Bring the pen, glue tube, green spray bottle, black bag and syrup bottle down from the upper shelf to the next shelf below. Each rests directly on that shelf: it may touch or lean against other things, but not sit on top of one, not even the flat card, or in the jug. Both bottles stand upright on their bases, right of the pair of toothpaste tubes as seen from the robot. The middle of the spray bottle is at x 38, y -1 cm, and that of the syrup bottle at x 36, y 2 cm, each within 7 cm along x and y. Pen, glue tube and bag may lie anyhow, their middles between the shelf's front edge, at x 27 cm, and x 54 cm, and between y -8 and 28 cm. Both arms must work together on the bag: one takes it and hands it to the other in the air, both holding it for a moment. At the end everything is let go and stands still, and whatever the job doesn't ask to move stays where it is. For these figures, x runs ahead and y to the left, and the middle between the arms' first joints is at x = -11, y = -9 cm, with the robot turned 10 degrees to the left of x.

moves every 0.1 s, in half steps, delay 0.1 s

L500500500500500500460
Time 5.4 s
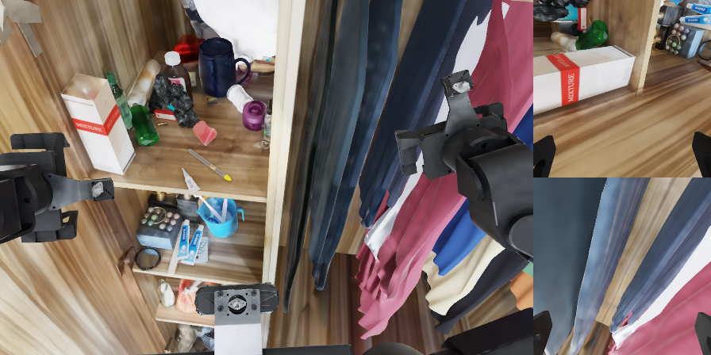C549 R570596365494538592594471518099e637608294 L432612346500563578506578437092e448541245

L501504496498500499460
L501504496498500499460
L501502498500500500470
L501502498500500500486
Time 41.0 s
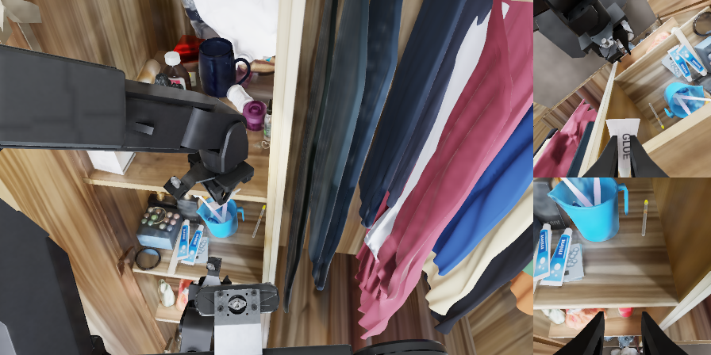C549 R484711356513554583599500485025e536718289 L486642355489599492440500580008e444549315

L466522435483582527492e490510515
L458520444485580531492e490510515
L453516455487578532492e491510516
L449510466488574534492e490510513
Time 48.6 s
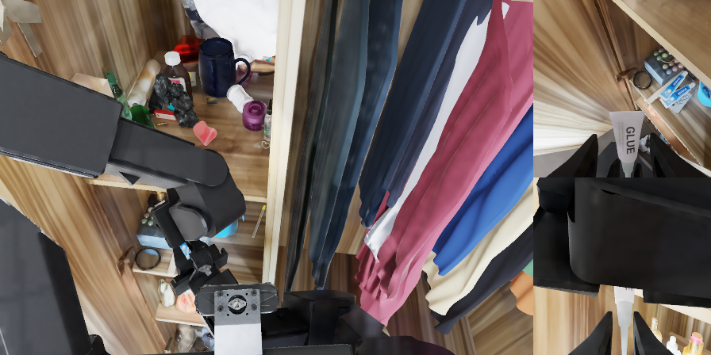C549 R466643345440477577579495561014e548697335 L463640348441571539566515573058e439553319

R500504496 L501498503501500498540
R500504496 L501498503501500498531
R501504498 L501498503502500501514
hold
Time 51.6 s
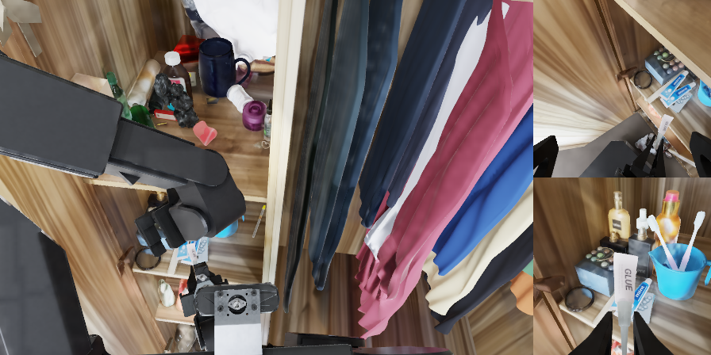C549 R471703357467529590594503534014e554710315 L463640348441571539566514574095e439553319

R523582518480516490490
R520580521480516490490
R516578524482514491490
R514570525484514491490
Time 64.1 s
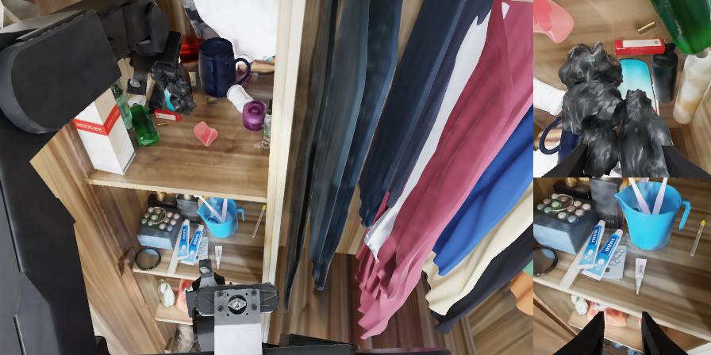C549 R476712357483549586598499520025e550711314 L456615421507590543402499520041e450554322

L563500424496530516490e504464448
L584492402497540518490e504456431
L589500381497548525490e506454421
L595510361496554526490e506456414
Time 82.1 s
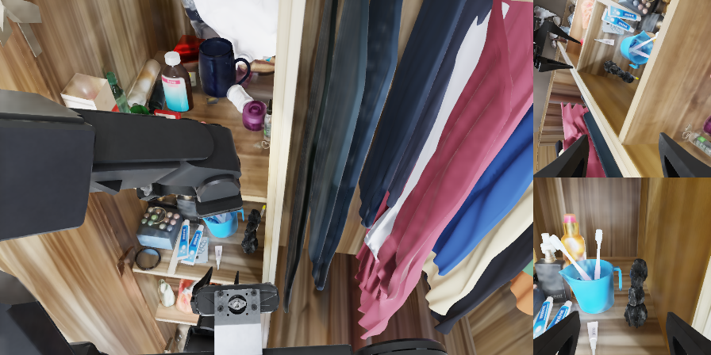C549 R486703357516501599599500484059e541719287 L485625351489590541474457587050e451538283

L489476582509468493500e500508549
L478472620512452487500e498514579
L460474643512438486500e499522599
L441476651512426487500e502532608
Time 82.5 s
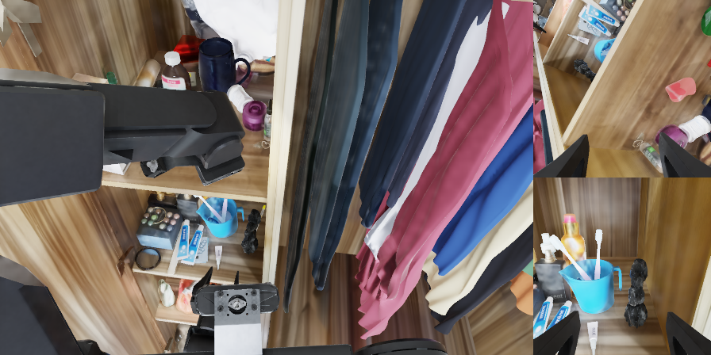C549 R486703357516501599599500484059e541719287 L480619372480587545446452569050e451541294

L425488649508418486500e503542616
L413502635504414484500e505550616
L405516617502412484500e502558613
L409528597500412483500e503564605
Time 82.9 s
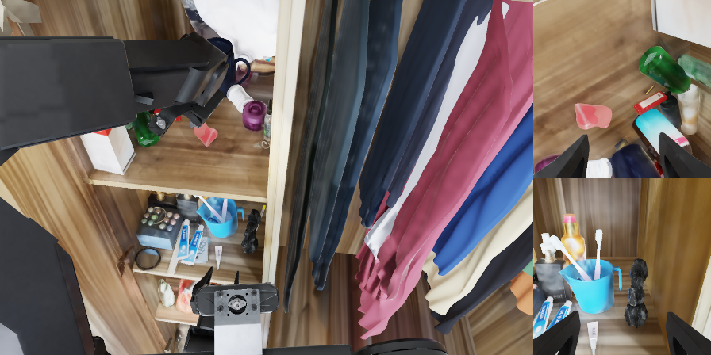C549 R486703357516501599599500484059e541719287 L460619399463589526410459513050e450551317

L420538576496418483500e504568597
L433542559495428485500e505566584
L448540544496440488500e505558567
L464532531499456491500e504546549
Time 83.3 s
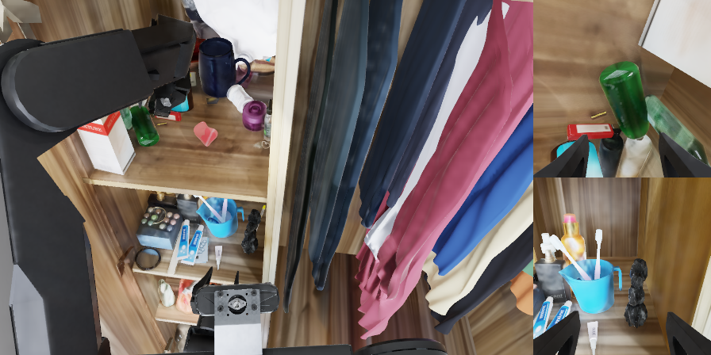C549 R486703357516501599599500484059e541719287 L447626407464593505410467472050e450560330

L482522519500474494500e504528527
L495510507499490497500e504512512
L499504502
L502506501
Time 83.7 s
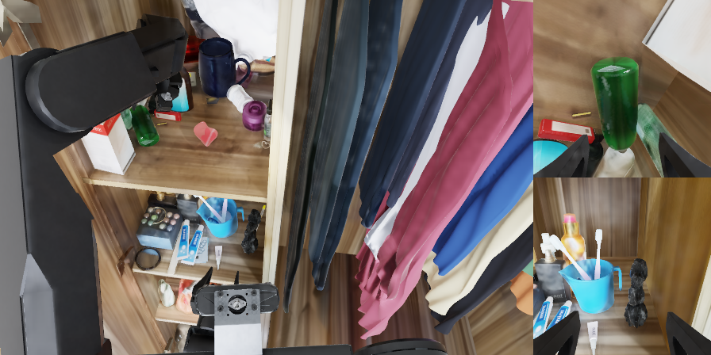C549 R486703357516501599599500484059e541719287 L445628409467594502413470462050e451565335

L502508501
L501508503
L499508502
L498506499
hold
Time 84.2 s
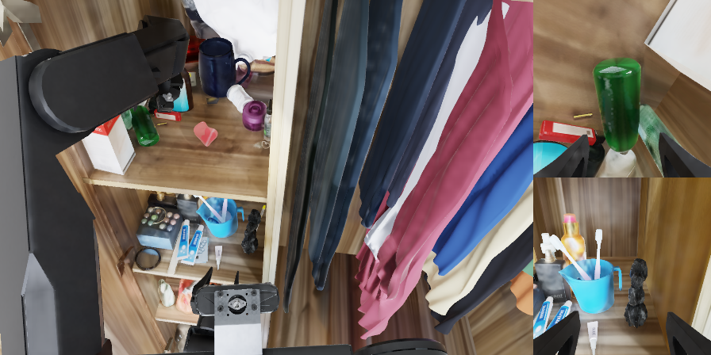C549 R486703357516501599599500484059e541719287 L445629410467594501413469462050e451566336

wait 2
L496522500e500506504
L483568504e502516516
L472608500e503528525
L474604490493498501500e501528524
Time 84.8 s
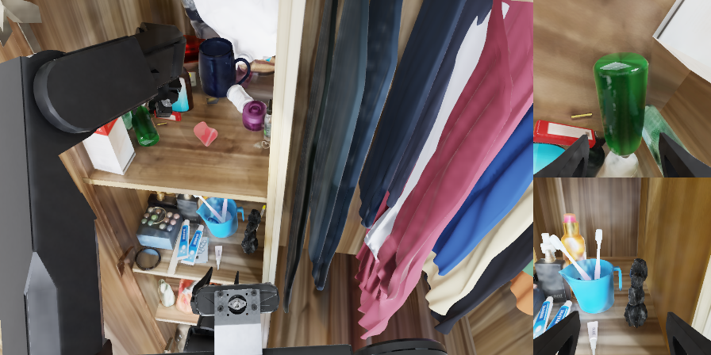C549 R486703357516501599599500484059e541719287 L442638412467594504413472460050e451567337

L488554487493498501500e500514511
L499508493
L500502496
L501500496
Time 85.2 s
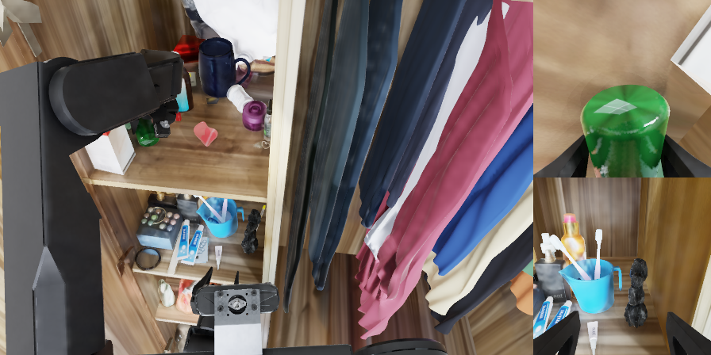C549 R486703357516501599599500484059e541719287 L440645411467594501413470460050e451570340

L501500496
L501500496
L501500496
hold
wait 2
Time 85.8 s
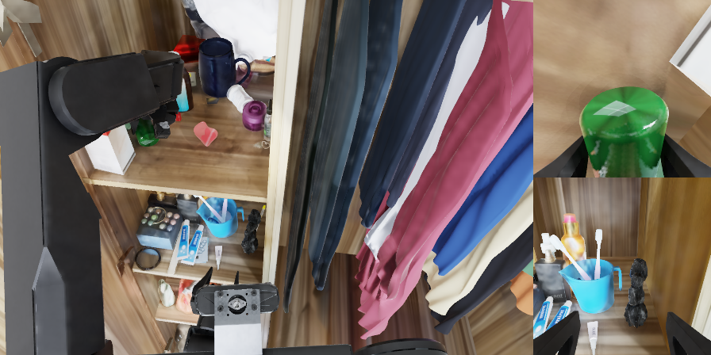C549 R486703357516501599599500484059e541719287 L440645410467594501413470460050e451570340

hold
L500500500500502500460
L502500501500502500460
L502498501503500499464
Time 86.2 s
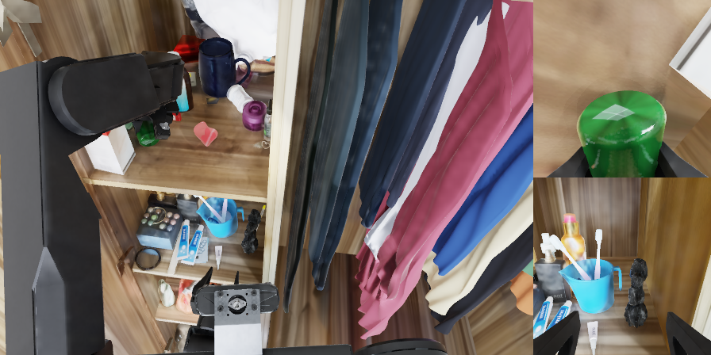C549 R486703357516501599599500484059e541719287 L441646410466594501413469461036e451570340

L501498503503500499464
L502498501500500500464
L522460478
L541422458
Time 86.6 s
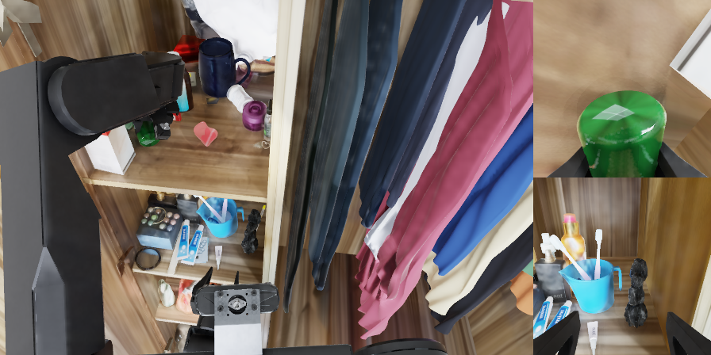C549 R486703357516501599599500484059e541719287 L441645408466594500414469460036e452568338

L535428471
L520466493e494484483
L503510499e484506509
L499516502
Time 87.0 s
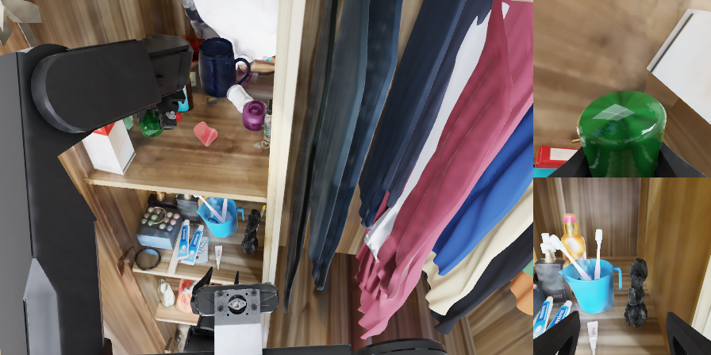C549 R486703357516501599599500484059e541719287 L446635405465594502413469461036e453563333

L498508499
hold
hold
L497500501500504500490e494498498
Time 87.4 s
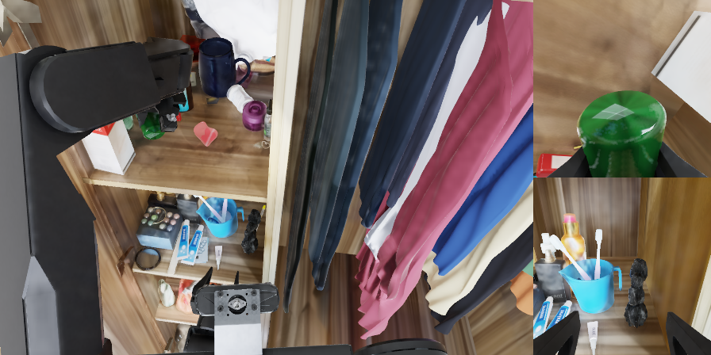C549 R486703357516501599599500484059e541719287 L446635405466594502413469461036e452563333

L496498499503516503490e490488487
L497494490506530507490e487476473
L504486480507546509490e483460457
L512482470511556511490e480452442
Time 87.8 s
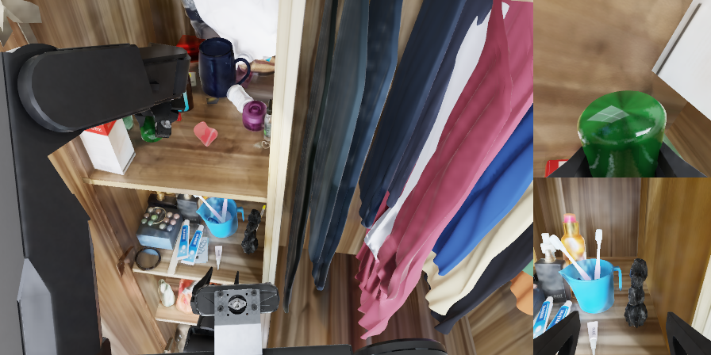C549 R486703357516501599599500484059e541719287 L447636404465593513408468479036e450560329

L523492453510564508490e477450433
L540506432505572504490e475450428
L554512409503576499490e474450419
L563520387500576494490e474454414
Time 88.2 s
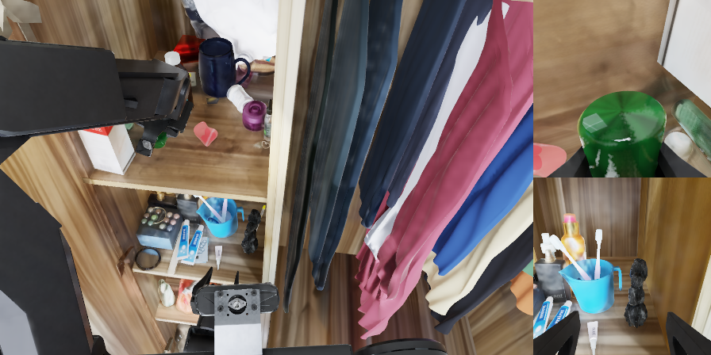C549 R486703357516501599599500484059e541719287 L456635395478590537409468525036e445550316

L568528363496572490490e474460414
L566534346493568486490e475466417
L560534339490562481490e476472419
L550528339488552482490e479478425
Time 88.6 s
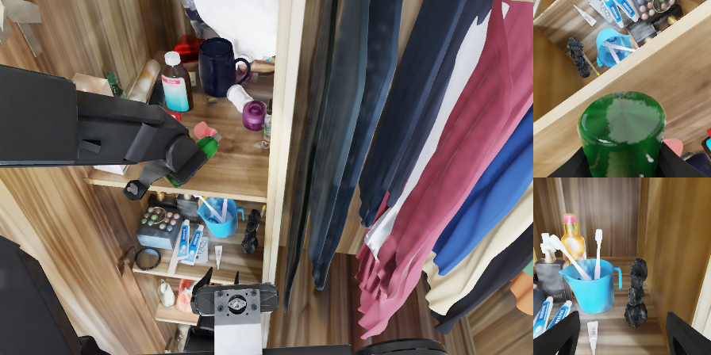C549 R486703357516501599599500484059e541719287 L473640368511591539429480568036e440543300

L531524357488540487490e482484439
L522518386489530489490e486490454
L511512429492518493490e492494471
L501504470496506499490e497498486
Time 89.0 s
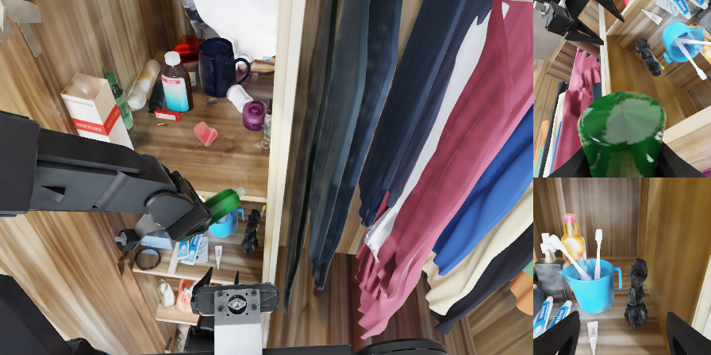C549 R486703357516501599599500484059e541719287 L479644344528592527445492583036e437541291

L495500496
L495498502
L497498501
L497498501
L497498501
L497498501
hold
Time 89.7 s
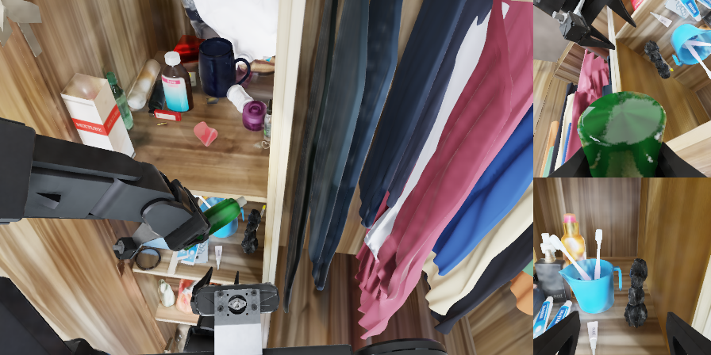C549 R486703357516501599599500484059e541719287 L479644344527592527445492583036e437541290

hold
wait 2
R501494498500496504505
R503486497500490511505
R507474494504484517500
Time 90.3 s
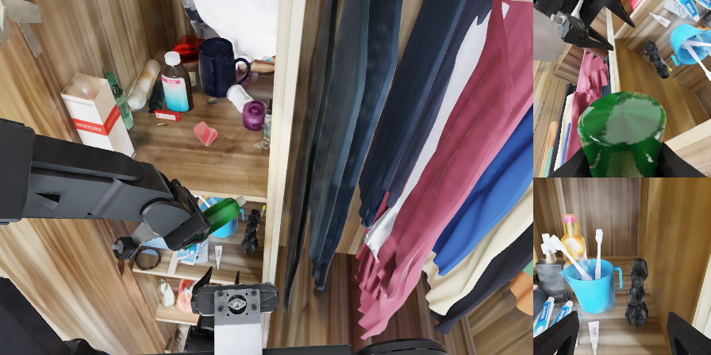C549 R485702356514504599599504486063e542719288 L479644344527592527445492583036e437541290

R513466494509482521500e545500516
R516458498510478523500e553500513
R519456490507476526500
R520454489507474526500
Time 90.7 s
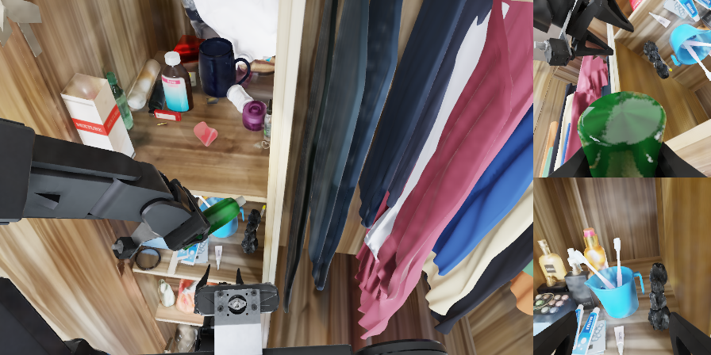C549 R486696354499502600597523500063e548718290 L479644344527592527445492583036e437541290

R518450492509476527500e556498505
R516444493510476530500e551498492
R523458490503478529500
R528464490505478526500
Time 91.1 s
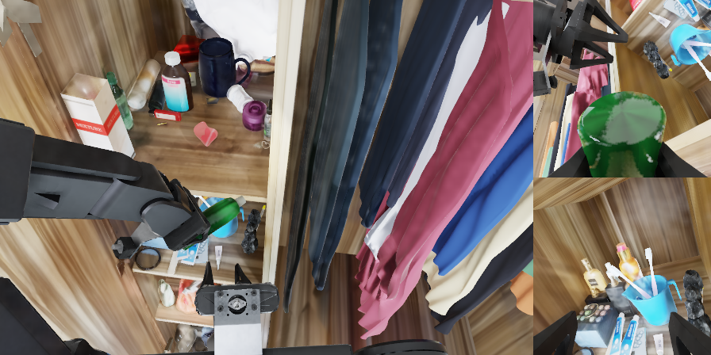C549 R486686352480495598588542520063e557718291 L479644344527592527445492583036e437541290

R527462491505480526500
R525460491505480526500
R525462491505478526500
R527464491505480526500
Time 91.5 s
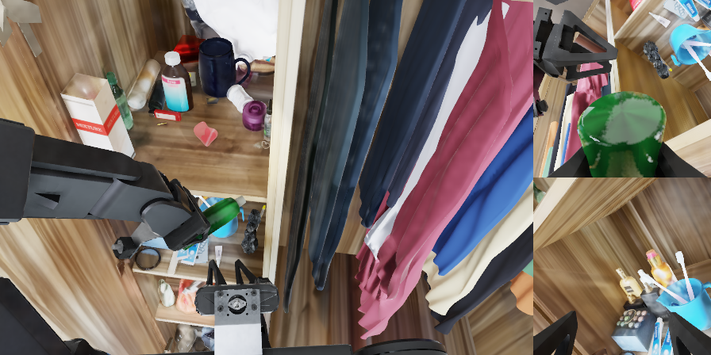C549 R488677349464484592570560538063e568717289 L479644344527592527445492583036e437541290

R527464491505480526500
R523464492503480525500
R526464493504480523500
R523464492506480524500
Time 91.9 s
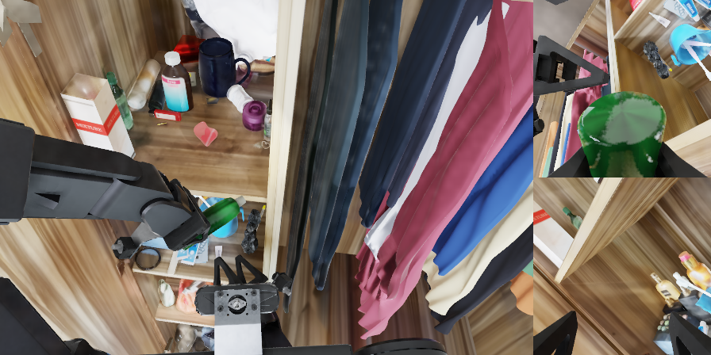C549 R490670347454475585550571548063e576715288 L479644344527592527445492583036e437541290

R525466493506480524500
R520468493504478523500
R522468494506480522500
R519466495506480524500
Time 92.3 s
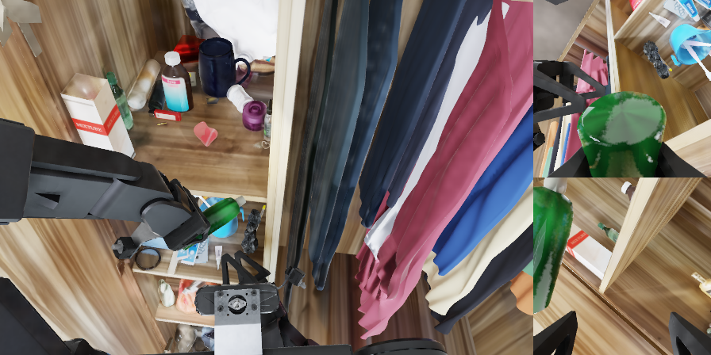C549 R492662344447462576525578557063e584712288 L479644344527592527445492583036e437541290

R519468497506480522500
R517464496508480523500
R515468500506480522500
R508462507506480522500
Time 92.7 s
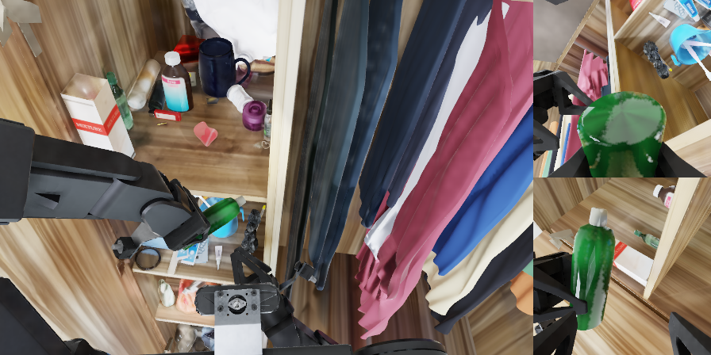C549 R495652341445447564497579562063e588710290 L479644344527592527445492583036e437541290

R500460515505482519500
R479450537506490511500
R459442553504496506500
R455438553504498506500
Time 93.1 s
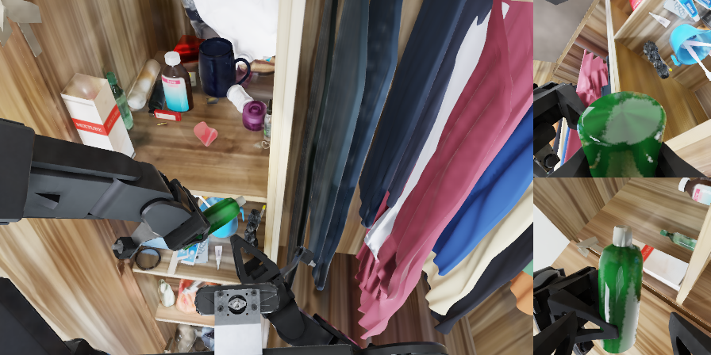C549 R490641347445440558482576562063e583709300 L479644344527592527445492583036e437541290

R462450545
R479480530501500498460
R491494516500500500460
R499504508498500499460
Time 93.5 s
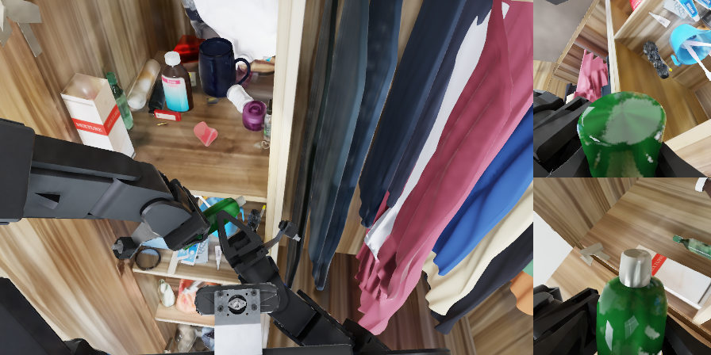C549 R487637351445439558482576563036e575710308 L479644344527592527445492583036e437541290

R500502504500500500465
R500500504500500500465
R500500504501500498465
hold
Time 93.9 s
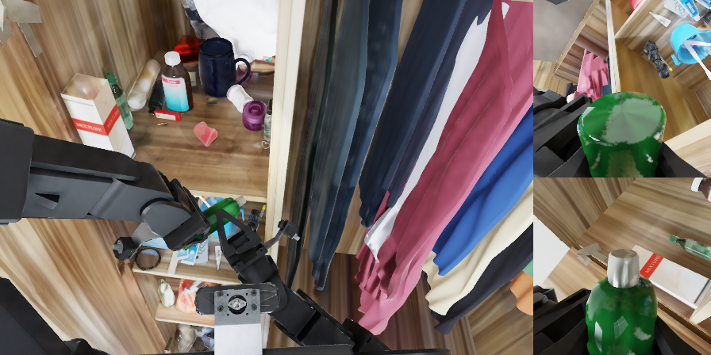C549 R487637351445439558482576563036e575710308 L479644344527592527445492583036e437540289

hold
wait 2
L500500500500500500540
L500500500500500500540
L500500500500500500540
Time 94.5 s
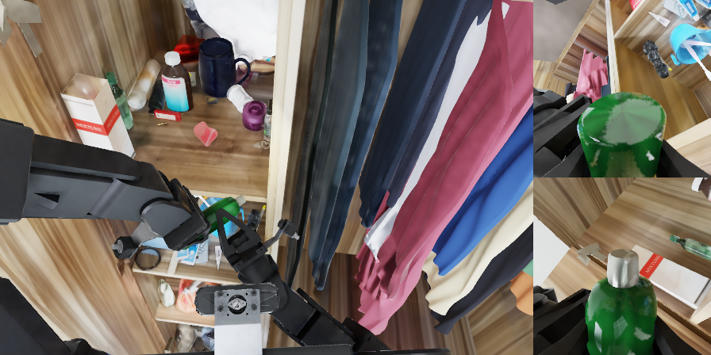C549 R487636352445439557482575563036e575710308 L479643344527592527445492583061e437540289

L500500500500500500526
L500500500500500500511
L500500500500500500505
hold
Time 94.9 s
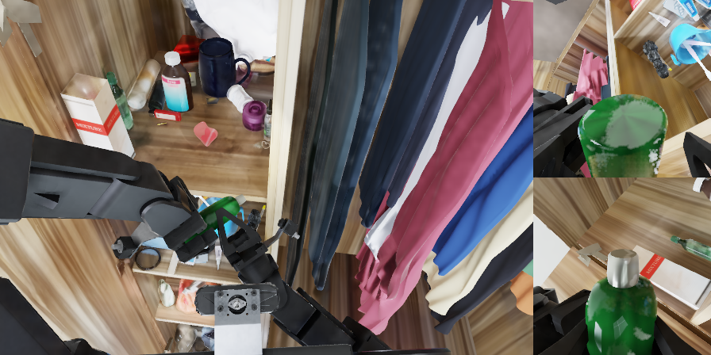C549 R487636352445439557482575563036e576710308 L479643344527592527445492583086e437540289

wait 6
R503520503
R508538507
R511572520497504492490
R512586524496508490490
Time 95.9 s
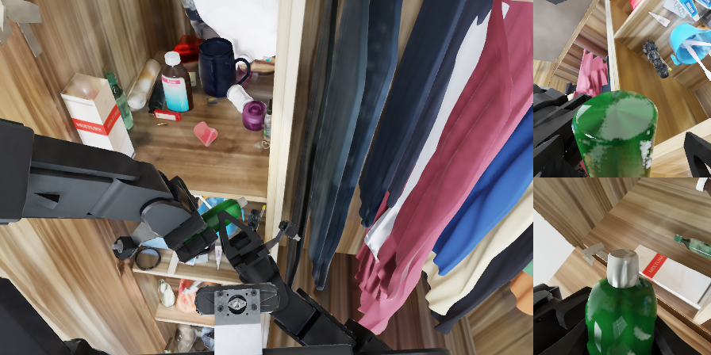C549 R488643352445438556481575564036e579710305 L479643344527592527445492583087e437540289

R512586524496508488490
R505580519496514477490
R501576518499522465490
R498562506500522468490
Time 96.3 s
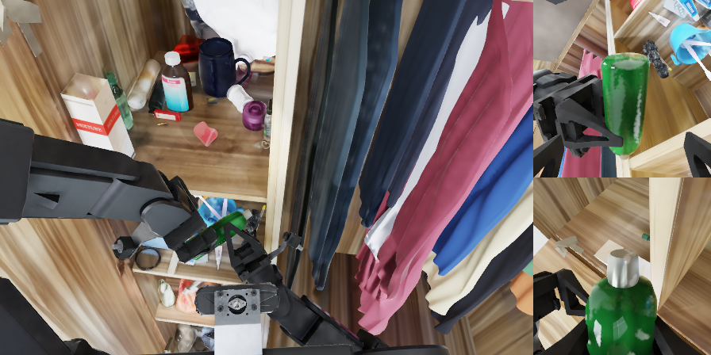C549 R490656356443446562499576565036e584709301 L479643344527592527445492583087e437540289

R496554500500520468490
R493550495498518467490e509498493
R496546494500518468490
R496538490504516469490
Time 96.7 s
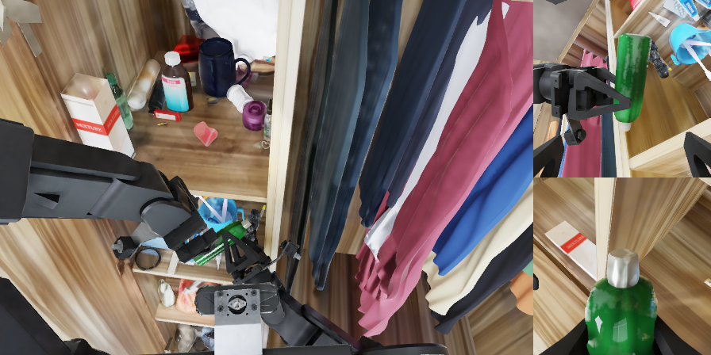C549 R489668359443462572529573562036e586709299 L479643344527592527445492583087e437540289

R493538491501518470490
R491542490499518470490
R489540489500516472490
R487536490500516472490
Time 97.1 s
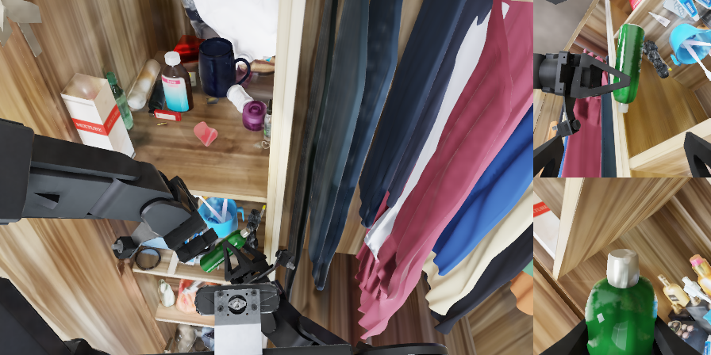C549 R490678360448476582559559555036e584710299 L479643344527592527445492583087e437540289

R483538493500518472490
R480540492500516474490
R481548494499518471490
R483548495499518470490
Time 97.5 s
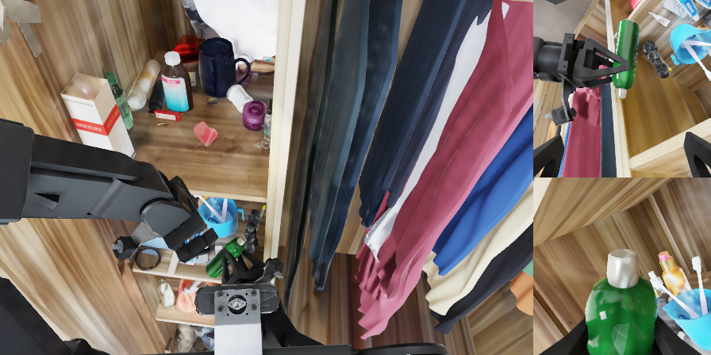C549 R490685360456485589577545546036e580712299 L479643344527592527445492583087e437540289

R480546496499516470490
R480546496499518470490
R478542500502518468490
R477540504504516469490e452502534
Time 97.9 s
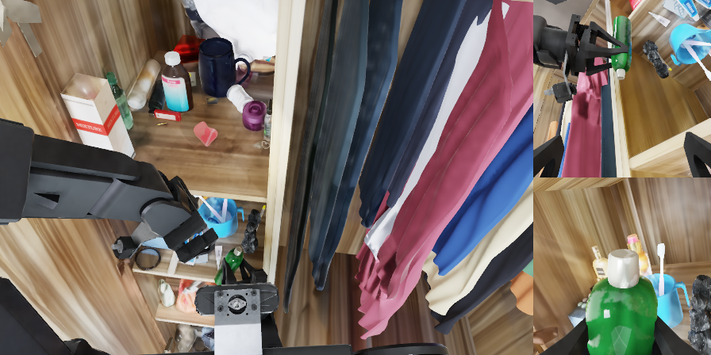C549 R490696359468496595591525532036e573713301 L479643344527592527445492583087e437540289

R480542507504518469490
R481544527503518471490
R478548543501516477490
R485532542505514483490
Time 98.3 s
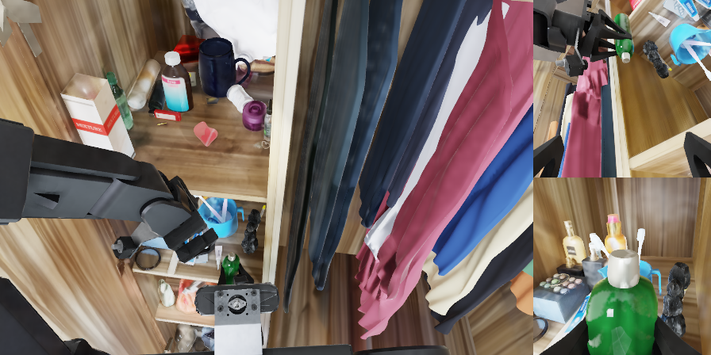C549 R488706364480502598598506520036e566713305 L479643344527592527445492583087e437540289

R491524550504510489490
R492522562502510494490
R496520569501512496490e470500511
R494516569503510499490e468498511
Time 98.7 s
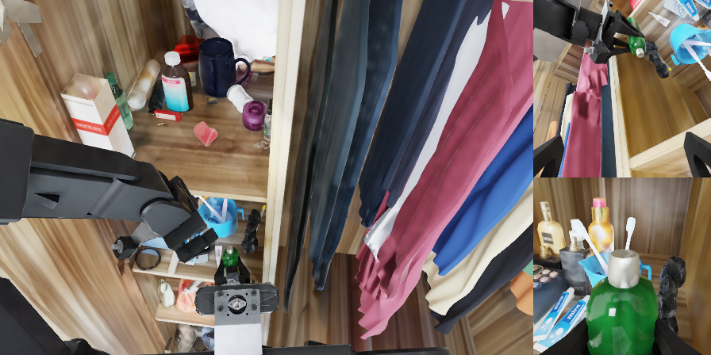C549 R488712376488501599599500512036e561713309 L479643344527592527445492583087e437540289

R494524569499508502490
R495516565503508499490
R498514559503508499490
R490518548
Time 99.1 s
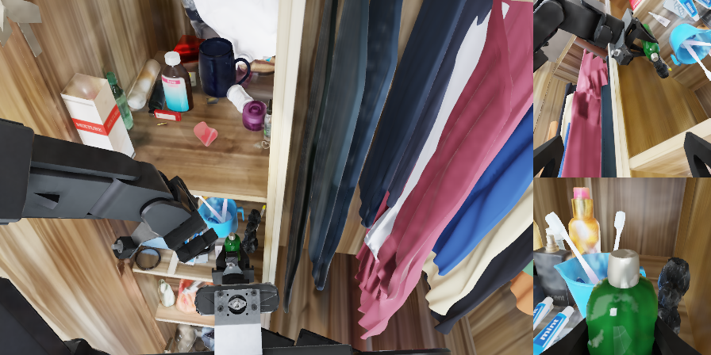C549 R488717387492501600600500508036e557712311 L479643344527592527445492583087e437540289

R493518538500504500490
R495512533
R491502522
R489502517
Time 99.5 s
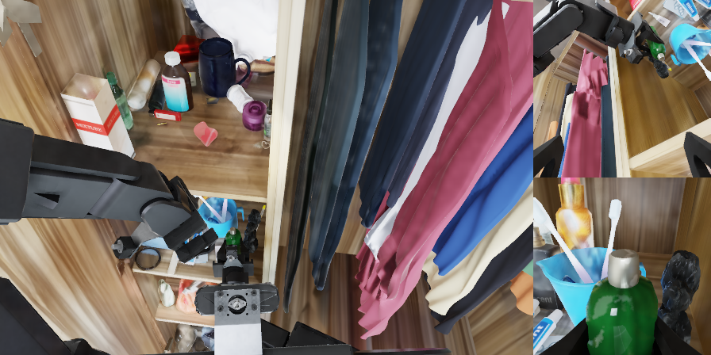C549 R488721391494501600600499506036e554712311 L479643344527592527445492583087e437540289

R488504513
R490506513
R491504511
R489504511
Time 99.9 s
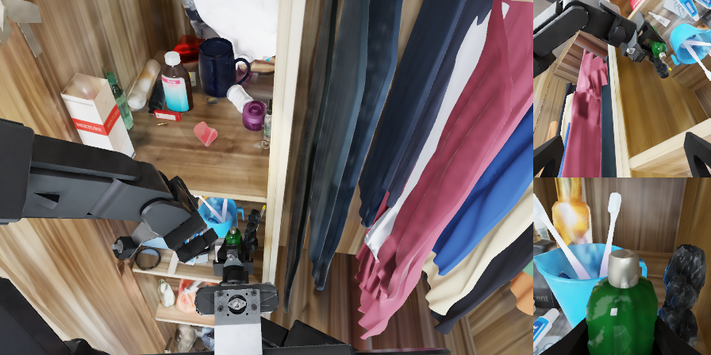C549 R488724393494501600600499506036e554712312 L479643344527592527445492583087e437540289

R487504510e485494516
R487502510e487494516
R488498508501500498516
R489498500500500500516
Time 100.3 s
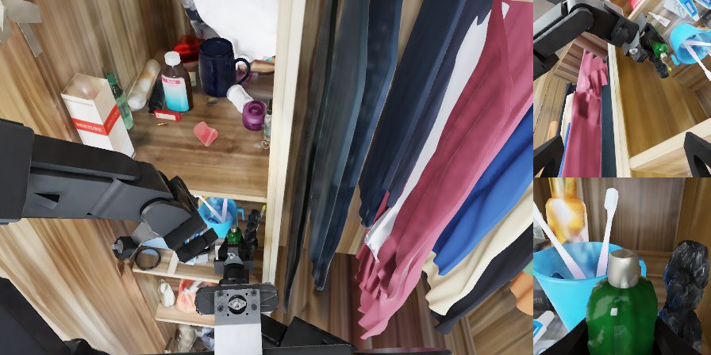C549 R489724395495501600600500505042e553711313 L479643344527592527445492583087e437540289

R486498498500498500515
R486496498
R487496499
R489494500
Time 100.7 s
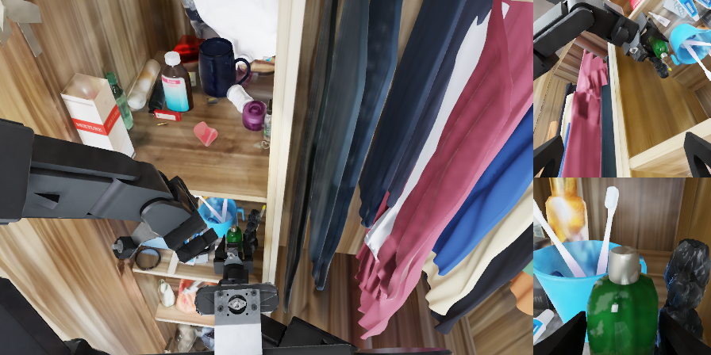C549 R488725395495501600600500505050e553711313 L479643344527592527445492583087e437540289

R494496500
hold
hold
hold
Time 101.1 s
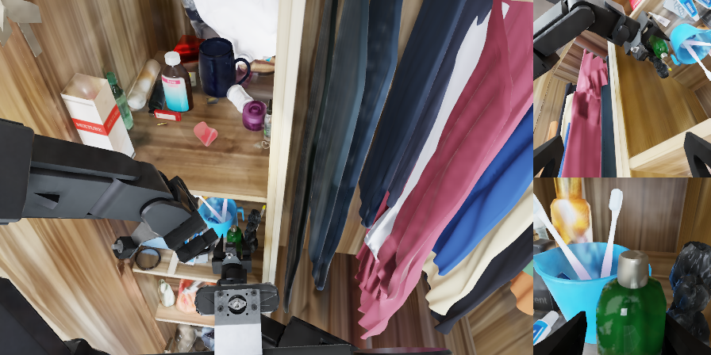C549 R487724394495501600600499505050e552711313 L479643344527592527445492583087e437540289

hold
R500494485
R502488468
R501476444
R506474427
R508486432499496502500
